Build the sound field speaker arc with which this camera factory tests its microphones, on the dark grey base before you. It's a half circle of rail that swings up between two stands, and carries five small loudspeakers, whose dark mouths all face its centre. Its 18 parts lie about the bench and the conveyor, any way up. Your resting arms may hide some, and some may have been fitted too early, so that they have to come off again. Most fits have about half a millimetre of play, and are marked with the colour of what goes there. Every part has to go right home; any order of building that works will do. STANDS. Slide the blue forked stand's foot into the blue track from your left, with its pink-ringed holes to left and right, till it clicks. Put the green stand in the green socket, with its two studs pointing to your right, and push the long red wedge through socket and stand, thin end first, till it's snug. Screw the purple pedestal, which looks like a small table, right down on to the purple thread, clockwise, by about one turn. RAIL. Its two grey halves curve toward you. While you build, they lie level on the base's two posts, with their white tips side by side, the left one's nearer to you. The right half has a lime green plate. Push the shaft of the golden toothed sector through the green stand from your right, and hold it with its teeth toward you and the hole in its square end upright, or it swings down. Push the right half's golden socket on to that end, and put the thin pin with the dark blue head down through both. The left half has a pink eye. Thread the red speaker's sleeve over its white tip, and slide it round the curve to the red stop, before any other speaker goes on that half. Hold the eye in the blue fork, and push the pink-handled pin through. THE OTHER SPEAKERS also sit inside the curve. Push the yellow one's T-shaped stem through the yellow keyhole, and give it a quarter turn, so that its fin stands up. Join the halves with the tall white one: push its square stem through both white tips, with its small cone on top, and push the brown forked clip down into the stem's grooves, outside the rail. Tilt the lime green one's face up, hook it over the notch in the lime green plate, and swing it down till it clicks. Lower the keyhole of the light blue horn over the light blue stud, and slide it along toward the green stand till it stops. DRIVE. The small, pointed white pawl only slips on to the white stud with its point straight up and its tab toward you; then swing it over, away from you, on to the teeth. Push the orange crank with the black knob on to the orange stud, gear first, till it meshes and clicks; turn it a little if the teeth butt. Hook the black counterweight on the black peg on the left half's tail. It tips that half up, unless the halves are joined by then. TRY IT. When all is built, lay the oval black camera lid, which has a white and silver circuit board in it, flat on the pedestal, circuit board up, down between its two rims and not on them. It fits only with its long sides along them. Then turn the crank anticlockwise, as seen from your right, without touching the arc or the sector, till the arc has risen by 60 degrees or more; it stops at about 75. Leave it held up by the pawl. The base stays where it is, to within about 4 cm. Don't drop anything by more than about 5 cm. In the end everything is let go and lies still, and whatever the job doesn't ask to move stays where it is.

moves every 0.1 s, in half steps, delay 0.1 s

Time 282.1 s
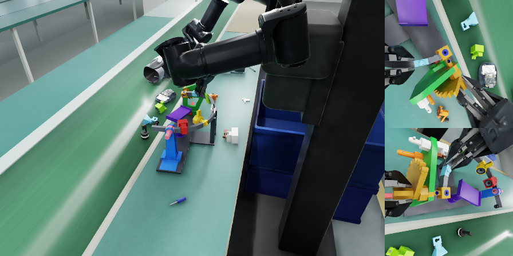C535 R496659570503572430404521518020e549556602 L510653541481593531564488576012e494580446

L503498511e508520502
L503498513
L503498513
L503498513
L503498513
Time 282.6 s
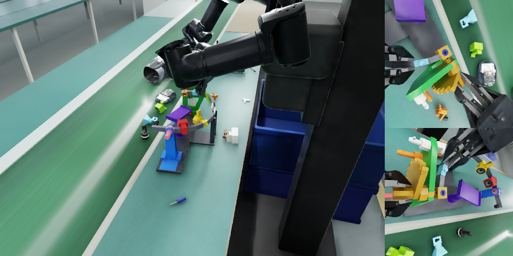C535 R496659570503572430404521518020e549556602 L510653544481593531564488576012e495582448

L503498513
L505498514502502501490e509514507
L505498514e509516507
L503498511
L501500504
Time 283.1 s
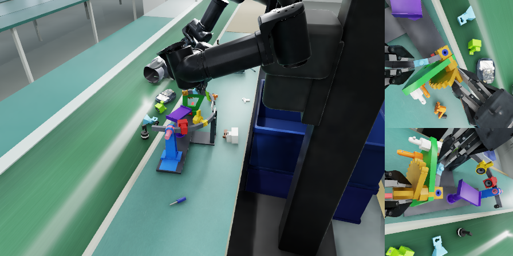C535 R496659570503572430404521518020e549556602 L510653546481593531565488575012e496584450

R499500496 L500500500
R499500496
R499498496
R499498496
R499500496
R499500496
R499498496
R499498496
R499500496
R499500496499500502521
R499498496499500502521
R501498496498500499516
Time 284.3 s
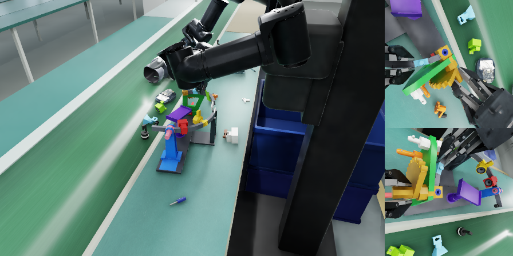C535 R496659570502572430404521519029e549556602 L511653546481593532565487575012e496584449

R503498497
hold
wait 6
R500484515
R500468531
R494458544
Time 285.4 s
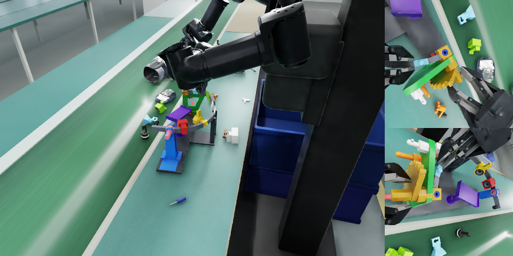C535 R496657570503571429404522517039e550555603 L511653546481593532565487575012e496584449

R494458550
R497474534
R497492520
R500502508
R502502509
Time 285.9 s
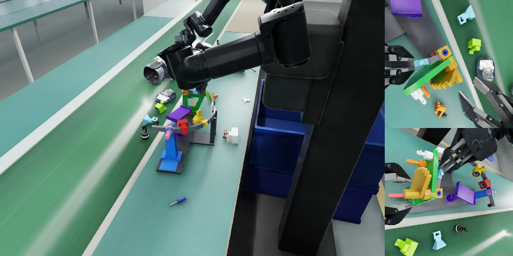C535 R495650577502571429404521518039e553552604 L511653546481593532565487575012e496584449

R502502507
R502502507
R500502506
R501500504
hold
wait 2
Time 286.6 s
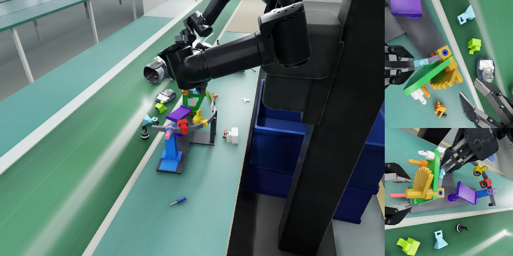C535 R496650577502571430404521518039e553552605 L511653546481593532565487575012e496585449

hold
L502504501500498506490
L504508501502498515490
L506508502503498513490
L504508501503498511490
L502506501501500511490
L502508501501500511490
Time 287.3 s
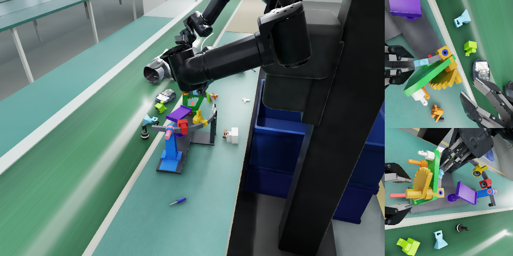C535 R496650577502571430404521518039e553552605 L511655547472590533565492576012e497587450

L502508501501500511490
L502508501501500511490
L502506501501500511490e510520501
L502504499502498507490e509518498
hold
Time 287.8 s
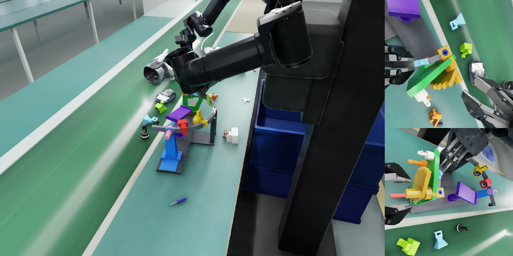C535 R496650577502571430404521518039e553552605 L511656547463587534566498576012e499589451

hold
hold
hold
L500500500500500500514
L500500500500500500511
L500500500500500500509
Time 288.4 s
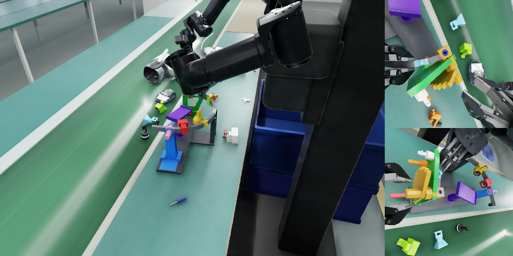C535 R496650577502571430404521518039e553552605 L511657547463586535565497576016e499590451

hold
hold
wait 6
L511476491
L520452481
L526430472500504500500
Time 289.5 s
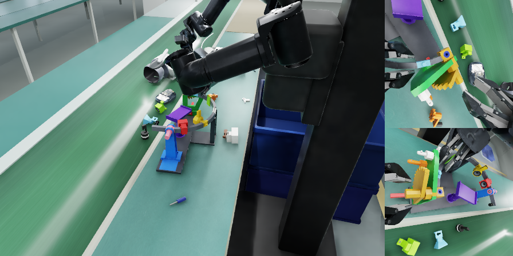C535 R496650577502571430404521518039e553552605 L513654545463586534565498576022e498589449

L527422464498506499500
L506432425489524501500
L485446390482540503500
L465452372479544507500
L467452373478546506500
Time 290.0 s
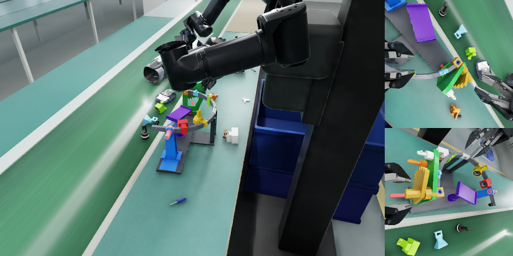C535 R496650577502571430404521518039e553552605 L516639526470590532579505561022e492578436

L465464370478546506500
L464476368478546506500
L467488364476546504500
L467492364478544504500
L467496362478544504500
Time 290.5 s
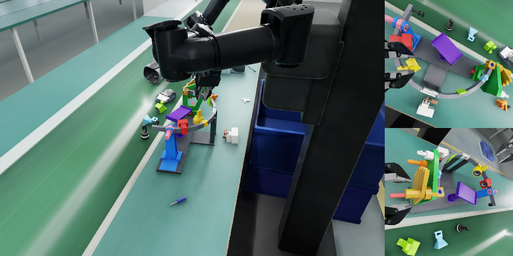C535 R496650577502571430404521518039e553552605 L509634492479595524597516520022e491560411

L471496363476544504500
L474494383480538505500
L480494401484532504500
L490500425487526501500
L494504440489522501500
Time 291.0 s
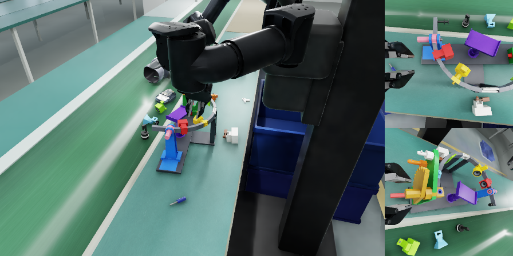C535 R496650577502571430404521518039e553552605 L502634462483598513596519482022e499556392

L498510456492518500500
L502514461492514500500e526472466
L504516462492514500500e525460470
L497512460491514502500
L500530456489518501500
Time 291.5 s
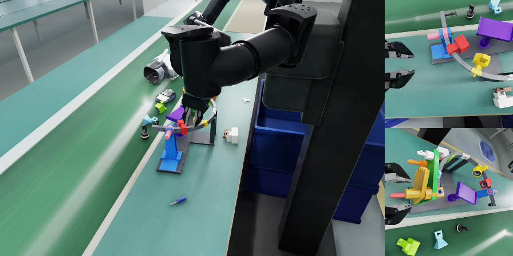C535 R496650577502571430404521518039e553552605 L500636452483598509592519466022e506554382

L500550456487522501500
L505566445482524497500
L501572442482526497500
L496588432480532499500
L494600426475536501500
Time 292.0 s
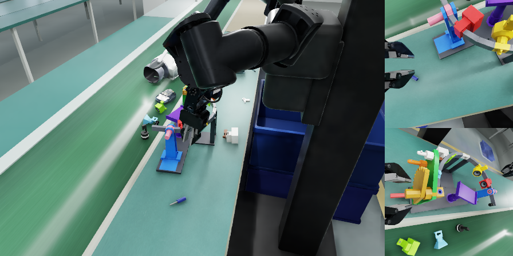C535 R496650577502571430404521518039e553552605 L498650443482598503581517444022e508549380

L492606417473538501500e452490561
L495608422473542499500
L495596426475536499500
L498582439479530500500
L500562456485522500500
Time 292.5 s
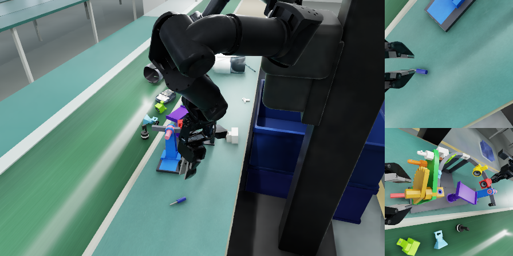C535 R496650577502571430404521518039e553552605 L495674427479597491558505419022e499549393

L503546466490516499500e489530516
L501524482494508498500e498518501
L503510488
hold
hold
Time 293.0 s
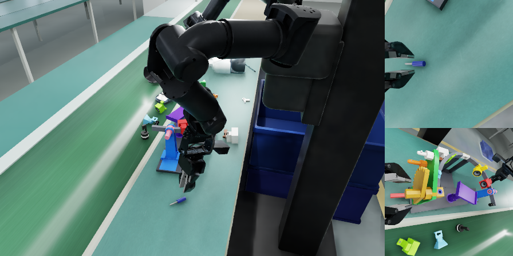C535 R496650577502571430404521518039e553552605 L494682422478597487550500413022e496554397

hold
L497514497500500500515
L493528496500500500515
L493534496500500500511
L493534496
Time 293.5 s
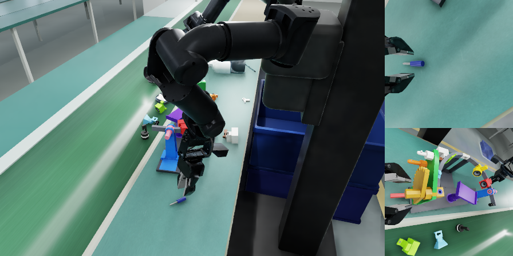C535 R496650577502571430404521518039e553552605 L493685421478597487550500414035e496556397

L495534496e507534491
L495534496e510534488
L499526496
L499518498
L498512499
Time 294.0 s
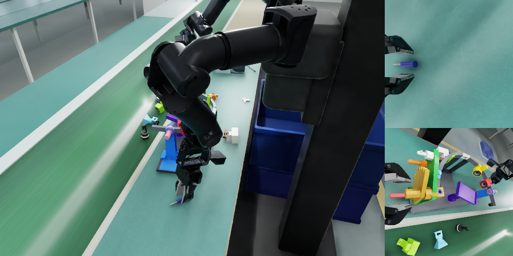C535 R496650577502571430404521518039e553552605 L492692420478597487550500413037e497563396

L498510499
L499506502e507508489
L499502502e507506489
hold
hold
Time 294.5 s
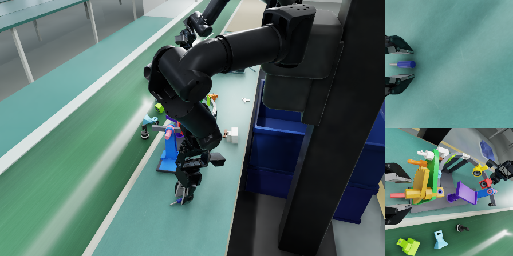C535 R496650577502571430404521518039e553552605 L492694420478597487550500413037e498565395

hold
L500500500500500500469
L501500498500500500469
L501500498500500500479
L500500500500500500494
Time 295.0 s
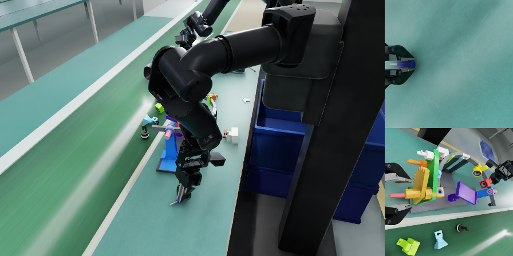C535 R496650577502571430404521518039e553552605 L492694420478597487550500413012e498565395

L500500500500500500494
L500500500500500500494
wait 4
L500474500
L500450500
L497430534509494496490
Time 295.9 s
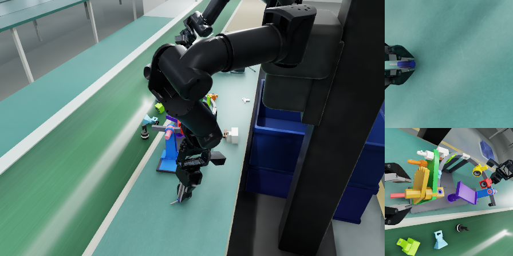C535 R496650577502571430404521518039e553552605 L492691420478597487550499413012e499562393

L496424565519488491490e530450452
L493414600530484488490e539458442
L491408614535482487490
L489402622535482487490
L492402620535482487490
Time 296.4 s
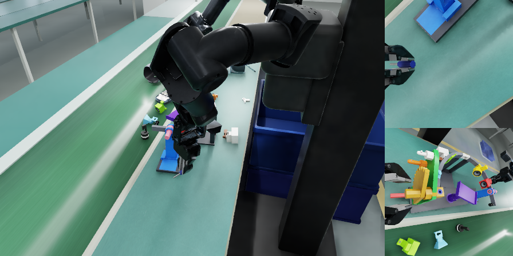C535 R496650577502571430404521518039e553552605 L494672439491600504561509421012e505552384

L492402620535482487490
L494404619535482485490
L494404621535482485490e506508493
L494404619535482485490e498512501
L500410620535482485490
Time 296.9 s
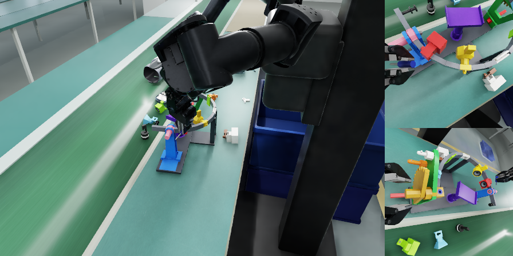C535 R496650577502571430404521518039e553552605 L493648468503594533576519438012e507551381

L498414622535482485490
L497446630538482483490
L497472638541478480490
L505504640540478476490e461574560
L504518642539478478490e465594565
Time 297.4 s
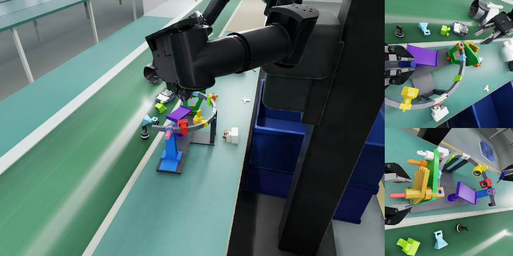C535 R496650577502571430404521518039e553552605 L493634501507576564589523462012e501556390

L511528642540478474490
L511526642540478474490
L508526635540478476490
L510526629537480477490e511614580
L509524608531482479490e520604570
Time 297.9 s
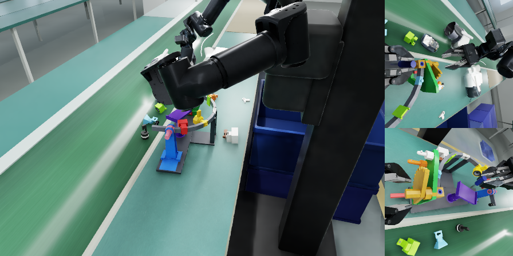C535 R496650577502571430404521518039e553552605 L493637536504547588598514488012e496578408

L509518594528484481490
L506514568520488487490
L505514551513492491490
L503506528507496496490
L503500511
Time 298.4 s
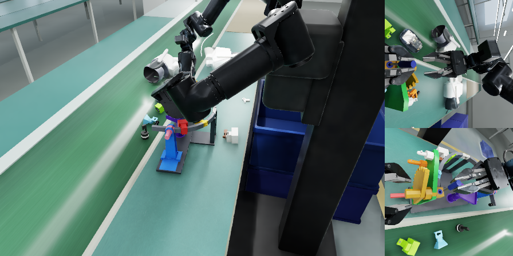C535 R496650577502571430404521518039e553552605 L494641554499529596600504500012e500595421

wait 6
L500504500
L501510498
L501510496
L503510497
L501510498
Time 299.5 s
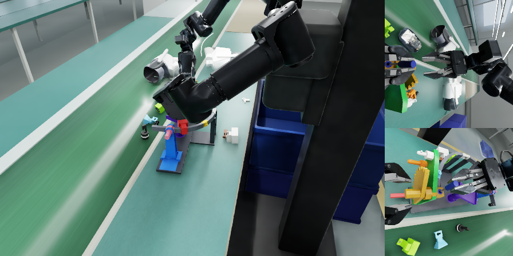C535 R496650577502571430404521518039e553552605 L494642555498528596600504501012e501596422

L499512498
L500510500
L502512499
L502514499498502499490
L501512498
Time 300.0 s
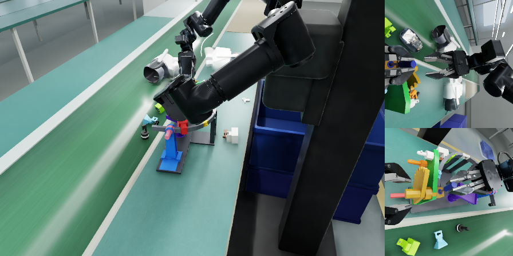C535 R496650577502571430404521518039e553552605 L494644555498528596600504501012e501597422

L500510500
L501514498
L501516498
L501512498
L501512498
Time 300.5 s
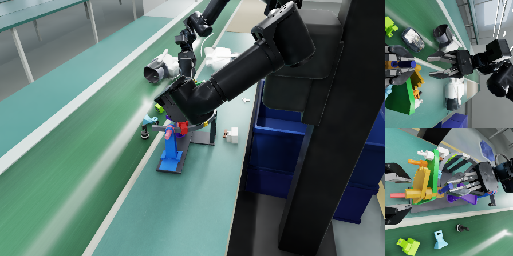C535 R496650577502571430404521518039e553552605 L494647555499529596600503500012e502598423

L501512498
L501516498
L501512498
L501512498
L500514500
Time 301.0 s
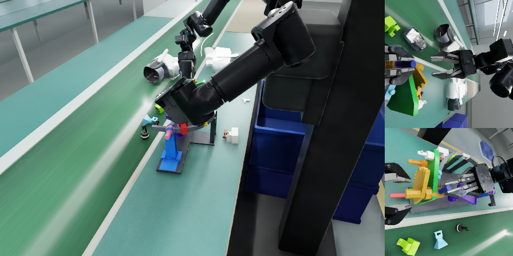C535 R496650577502571430404521518039e553552605 L494649554499529596600503500012e502599423

L501516498
L501514498
L501510498
L501510498
L501504498
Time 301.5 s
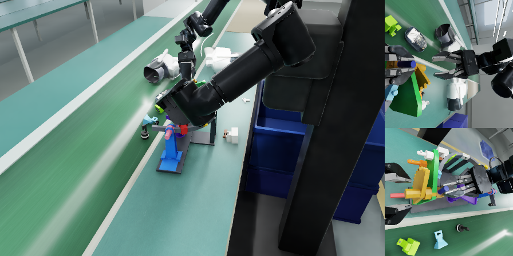C535 R496650577502571430404521518039e553552605 L494651555499528596600503500012e503600424

L501500498
hold
hold
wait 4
L500502500500500500514
L500502500500500500512
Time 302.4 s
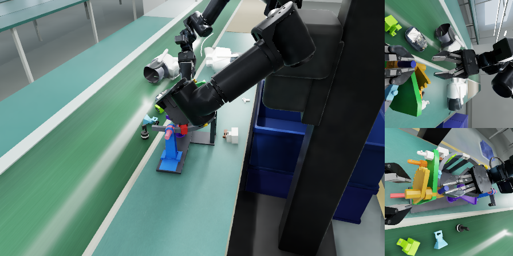C535 R496650577502571430404521518039e553552605 L494651555499529596600503500013e503600424

L500502500500500500509
hold
hold
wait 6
L500494484
L501488465
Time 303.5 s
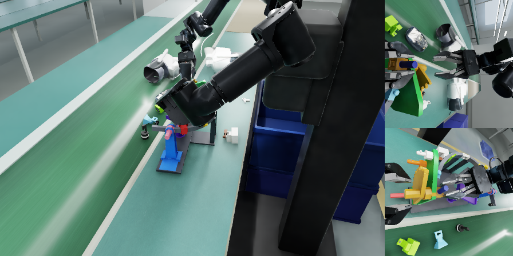C535 R496650577502571430404521518039e553552605 L494651554499529596600503500022e503600423

L497488460
L496488468
L498492483
L498496493
hold
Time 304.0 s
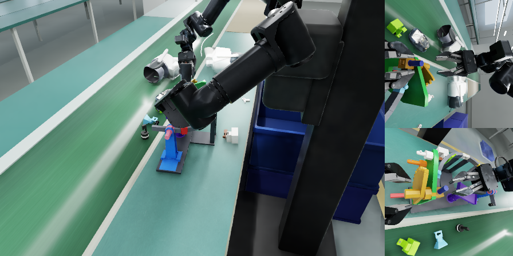C535 R496650577502571430404521518039e553552605 L494649548499529596600503500022e503598417

L497498497
hold
hold
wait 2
R526496497498500501484
R552490493495498505484
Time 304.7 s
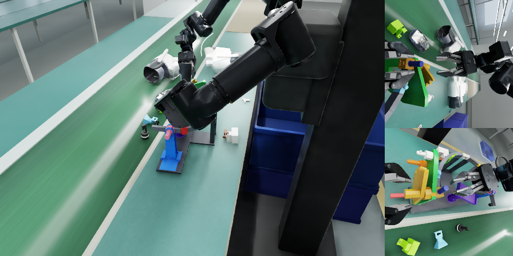C535 R496650577502571430404521518037e554552605 L494649547499529596600503500022e503598417

R583490492490498506489
R598492490488500505500
R620498487486502505500
R628500486486500506500
R626506472486500506500e622520532
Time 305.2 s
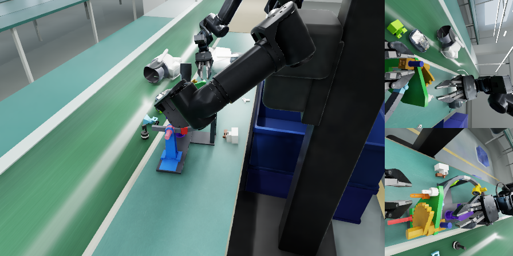C535 R520650575501565424403518514024e570549612 L494649547499529596600503500022e503598417

R615510459485502508500e620532523
R568520419483502510500
R531532388483500508500
R513540369486496505500
R516546366487496501500
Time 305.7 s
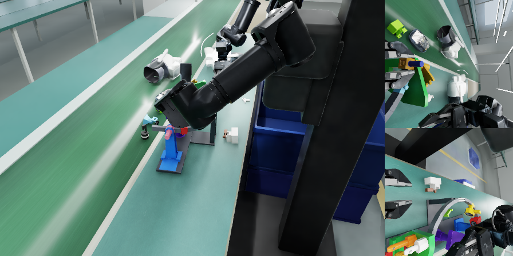C535 R538655557495556417401511514024e583556615 L494649547499529596600503500022e503598417

R515546363487494501500
R517548364485494502500e427570472
R518570391487494501500e435590463
R517594422490496499500
R516600459
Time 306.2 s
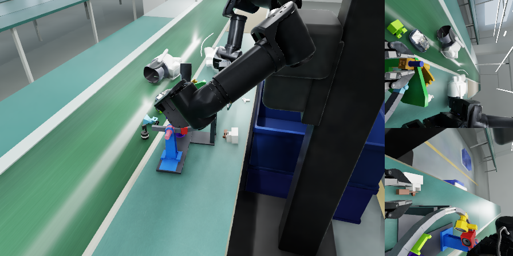C535 R538668529494547412401507511024e566571609 L494649547499529596600503500022e503598417

R517594478
R510572492
R508554494
R504528495
R504510495
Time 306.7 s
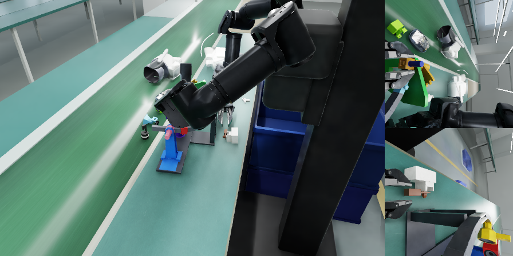C535 R539686525495546411401508510024e561588601 L494649547499529596600503500022e503598417

hold
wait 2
R499510481496504505500
R500520463493506509500
R508520463495502503500
R507514473
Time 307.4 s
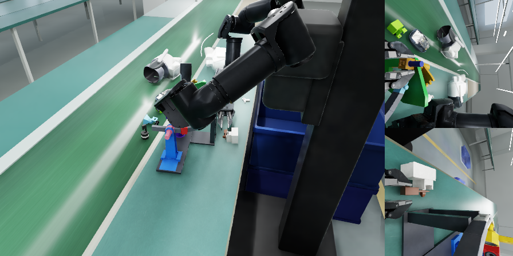C535 R539689521492544410401505512024e560592598 L494649547499529596600503500022e503598417

R500508485
R499506489
R499504496
hold
hold
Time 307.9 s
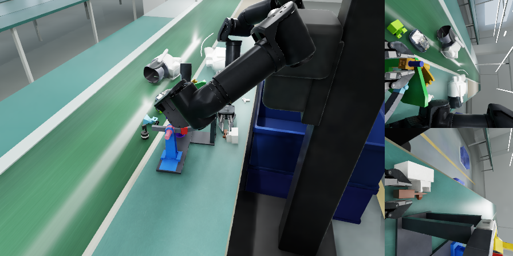C535 R539690518492543410401506512024e560594596 L494649547499529596600503500022e503598417

hold
R500502500500500500483
R500500500500500500483
R500500500500500500489
R500500500500500500492
R500500500500500500492
